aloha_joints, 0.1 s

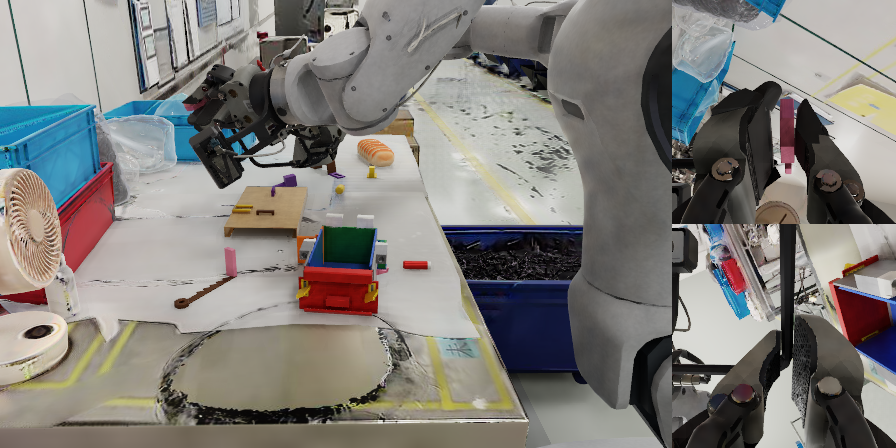R joints 14 -38 -13 -105 99 20 8, 481 -23 166, 38 81 -45, -40 -29 -87, 6. L joints -57 -98 77 -96 155 -30 -30, 619 9 256, 85 -50 -19, 38 31 87, 7. Camera 447 791 400, -2 -93 -38, -100 2 0
[-0.992, -1.708, 1.339, -1.684, 2.703, -0.530, -0.518, 0.06, 0.238, -0.664, -0.222, -1.835, 1.730, 0.356, 0.135, 0.05]

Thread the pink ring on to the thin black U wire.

[-0.985, -1.711, 1.334, -1.694, 2.699, -0.544, -0.522, 0.00, 0.238, -0.664, -0.222, -1.835, 1.730, 0.356, 0.135, 0.00]
